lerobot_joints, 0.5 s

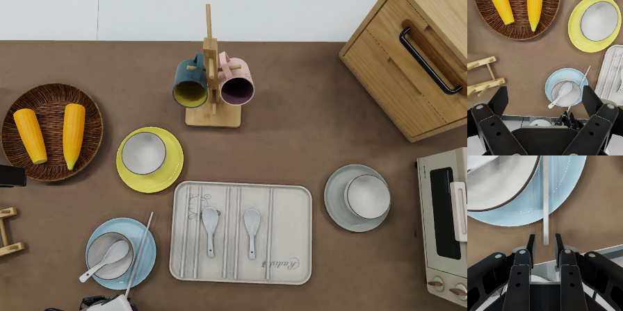R joints 41 40 36 -86 -24 115 101, 235 274 55, 0 0 -100, -28 -96 0, 26. L joints 1 -7 -3 -99 -1 91 -3, 512 389 367, 0 0 -100, 5 -100 0, 88. Camera 473 10 904, 15 -2 -99, -1 -100 2
{"right_j1.pos": 41.1, "right_j2.pos": 39.9, "right_j3.pos": 35.6, "right_j4.pos": -85.8, "right_j5.pos": -24.4, "right_j6.pos": 115.2, "right_j7.pos": 101.1, "right_grip.pos": 30, "left_j1.pos": 0.7, "left_j2.pos": -7.2, "left_j3.pos": -2.7, "left_j4.pos": -98.8, "left_j5.pos": -1.2, "left_j6.pos": 91.2, "left_j7.pos": -2.6, "left_grip.pos": 100}

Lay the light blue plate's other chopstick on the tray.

{"right_j1.pos": 41.3, "right_j2.pos": 42.1, "right_j3.pos": 34.9, "right_j4.pos": -86.6, "right_j5.pos": -25.7, "right_j6.pos": 118.0, "right_j7.pos": 101.6, "right_grip.pos": 29, "left_j1.pos": 0.7, "left_j2.pos": -7.2, "left_j3.pos": -2.7, "left_j4.pos": -98.8, "left_j5.pos": -1.2, "left_j6.pos": 91.2, "left_j7.pos": -2.6, "left_grip.pos": 100}
